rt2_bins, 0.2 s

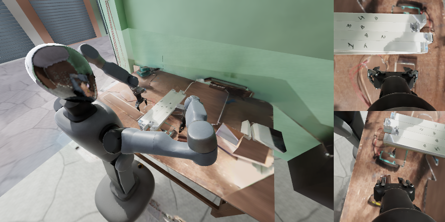R 395 -333 111, -3 16 -99, 98 22 0, 52. L 469 119 46, 0 -21 -98, -100 1 0, 103. Camera -119 -527 874, 59 37 -72, 53 -85 0

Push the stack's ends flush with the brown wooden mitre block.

0 121 85 127 125 127 141 171 127 127 128 128 128 128 0
